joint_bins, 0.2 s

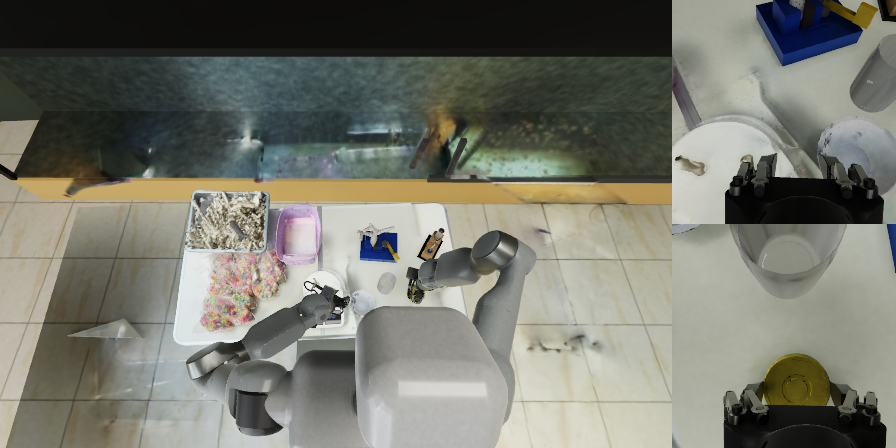R joints 23 64 -130 83 80 -17 -5, 378 -260 5, 0 0 -100, 96 -28 0, 73. L joints 49 -51 29 -102 -59 39 -29, 355 50 74, 41 -32 -85, -49 -87 9, 49. Camera 30 57 1448, 42 2 -91, 1 -100 -1

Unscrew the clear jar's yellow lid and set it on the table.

128 128 128 128 128 127 128 255 123 124 125 125 78 136 71 119
